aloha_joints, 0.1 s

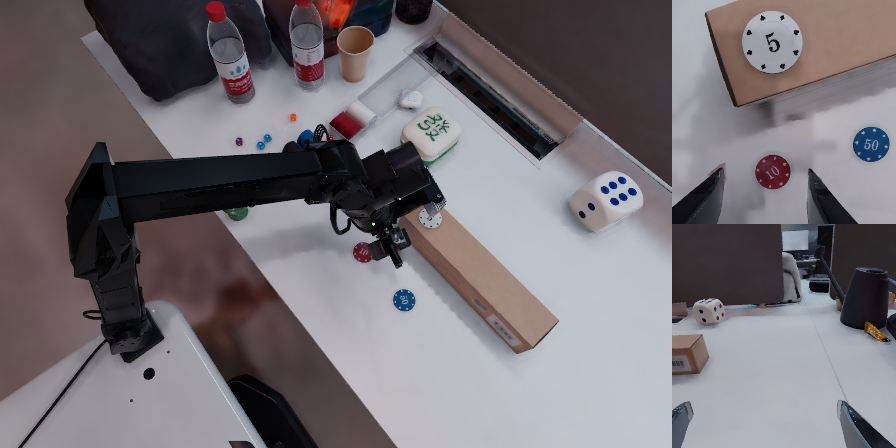R joints -1 0 0 -1 -2 1, 247 -299 152, 100 3 -5, 3 -100 -3, 88. L joints -17 108 90 -50 -2 0, 424 171 93, 32 -10 -94, -29 -96 0, 51. Camera 198 6 747, 24 31 -92, 79 -61 0
[-0.305, 1.884, 1.571, -0.868, -0.030, -0.003, 0.58, -0.019, 0.000, 0.000, -0.018, -0.028, 0.025, 1.00]

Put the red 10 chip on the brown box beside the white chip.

[-0.297, 1.791, 1.302, -0.655, -0.031, -0.001, 0.58, -0.019, 0.000, 0.000, -0.018, -0.028, 0.025, 1.00]
